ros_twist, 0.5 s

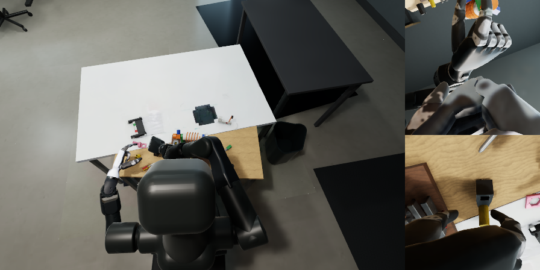R 452 182 66, 21 -7 -98, 29 96 0, 42, tips -23 100 166, -25 162 182, -27 98 112, -46 102 113, -63 103 107. L 393 263 169, 23 -96 17, 90 28 33, 67, tips 47 96 160, 49 182 162, 42 111 103, 62 113 95, 77 117 89. Camera -27 -37 1125, 47 -3 -88, -4 -100 2

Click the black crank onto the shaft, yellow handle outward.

right_twist: {linear: {x: 0.008, y: 0.020, z: -0.067}, angular: {x: -0.04, y: -0.11, z: 0.04}}
right_gripper: {position: 0.039}
right_thumb: {thumb_x: 0.000, thumb_y: 0.000, thumb_z: 0.000}
right_index: {index_x: 0.000, index_y: 0.000, index_z: 0.000}
right_middle: {middle_x: 0.000, middle_y: 0.000, middle_z: 0.000}
right_ring: {ring_x: 0.000, ring_y: 0.000, ring_z: 0.000}
right_little: {little_x: 0.000, little_y: 0.000, little_z: 0.000}
left_twist: {linear: {x: 0.000, y: 0.000, z: 0.000}, angular: {x: 0.00, y: 0.00, z: 0.00}}
left_gripper: {position: 0.071}
left_thumb: {thumb_x: 0.000, thumb_y: 0.000, thumb_z: 0.000}
left_index: {index_x: 0.000, index_y: 0.000, index_z: 0.000}
left_middle: {middle_x: 0.000, middle_y: 0.000, middle_z: 0.000}
left_ring: {ring_x: 0.000, ring_y: 0.000, ring_z: 0.000}
left_little: {little_x: 0.000, little_y: 0.000, little_z: 0.000}
